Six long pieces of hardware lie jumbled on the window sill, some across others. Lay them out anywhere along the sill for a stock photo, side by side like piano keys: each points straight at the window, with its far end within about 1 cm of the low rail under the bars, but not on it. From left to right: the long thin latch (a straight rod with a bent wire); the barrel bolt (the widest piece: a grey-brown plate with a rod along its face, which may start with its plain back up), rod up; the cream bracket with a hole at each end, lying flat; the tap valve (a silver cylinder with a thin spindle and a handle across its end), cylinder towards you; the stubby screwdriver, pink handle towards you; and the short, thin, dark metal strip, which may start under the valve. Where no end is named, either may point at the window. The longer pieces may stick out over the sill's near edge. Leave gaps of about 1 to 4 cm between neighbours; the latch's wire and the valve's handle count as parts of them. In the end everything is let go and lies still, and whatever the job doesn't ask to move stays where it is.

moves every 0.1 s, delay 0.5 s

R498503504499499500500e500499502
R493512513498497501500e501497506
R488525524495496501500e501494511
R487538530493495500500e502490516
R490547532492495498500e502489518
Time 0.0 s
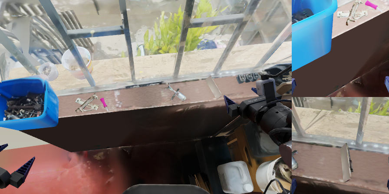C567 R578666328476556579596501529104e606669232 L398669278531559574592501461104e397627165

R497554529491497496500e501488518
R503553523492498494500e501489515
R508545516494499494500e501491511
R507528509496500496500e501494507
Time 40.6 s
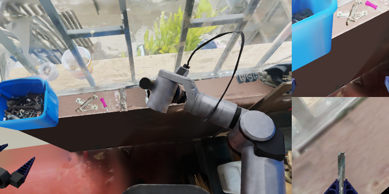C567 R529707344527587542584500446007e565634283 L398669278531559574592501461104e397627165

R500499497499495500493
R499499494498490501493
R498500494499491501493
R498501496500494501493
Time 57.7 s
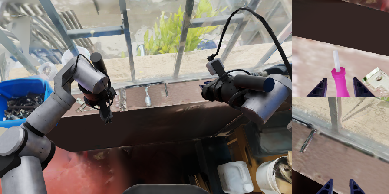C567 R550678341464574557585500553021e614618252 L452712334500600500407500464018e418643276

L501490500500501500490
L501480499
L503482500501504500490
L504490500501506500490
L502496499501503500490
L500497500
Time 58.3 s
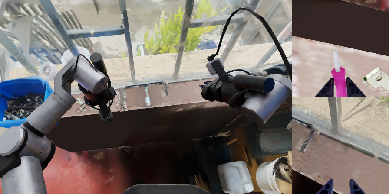C567 R550678341464574557585500553021e614618252 L452711333500600499407500464016e418643277

hold
hold
hold
L503499501500505501508
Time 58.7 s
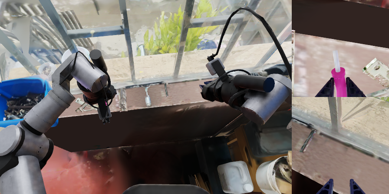C567 R550678341464574557585500553021e614618252 L454706333500600501405501470016e418641277

L506499501501510501500
L511499500502515500500
L513498501503518500500
L513498501503519501500
L513498501502519502500
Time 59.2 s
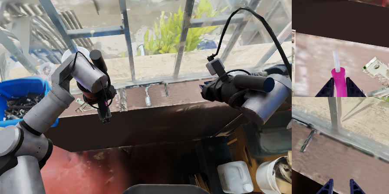C567 R550678341464574557585500553021e614618252 L454706333500600501404500472016e417641277

L514498501502519502500e503490503
L514498502503519501500e501489503
L512497502503519502500
L513498501502519502500
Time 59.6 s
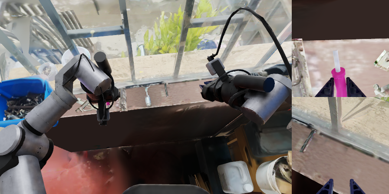C567 R550678341464574557585500553021e614618252 L458705334500600505400500497016e418640277

L515498501503519502500
L514498501503519502500
L515498501502519502500
L514498501502519503500
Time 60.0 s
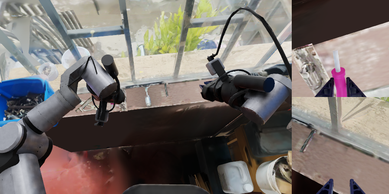C567 R550678341464574557585500553021e614618252 L464704334499600508403497525016e419638278

L514498501503519503500
L514498501503519503500
L514498501502519503500
L514498501502518503500
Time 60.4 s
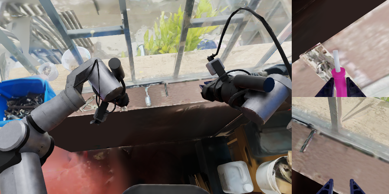C567 R550678341464574557585500553021e614618252 L469704334499599512414493551016e421637279

L514498502503518503500
L514498502503519504500
L514498501502519504500
L514498501502518504500
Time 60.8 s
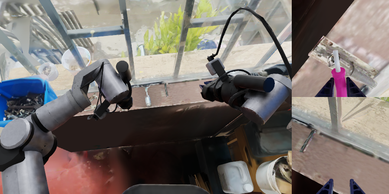C567 R550678341464574557585500553021e614618252 L475703335498599516433487573016e424636280

L513498501502518504500
L514497501502519504500
L513497502503518505500
L514498502503518505500
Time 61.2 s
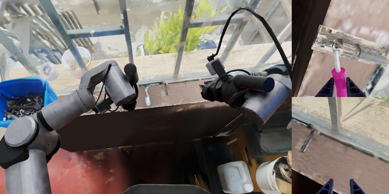C567 R550678341464574557585500553021e614618252 L480702335498598520457481588016e427635281

L514498501502519505500
L513498502502518505500
L513498502502518505500
L513498502502518505500
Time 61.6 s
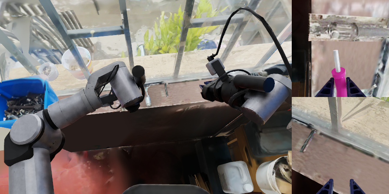C567 R550678341464574557585500553021e614618252 L485702336497597524483476596016e430634282

L513498503503518506500
L513499503503518506500
L513499502502518506500
L512499503502517506500
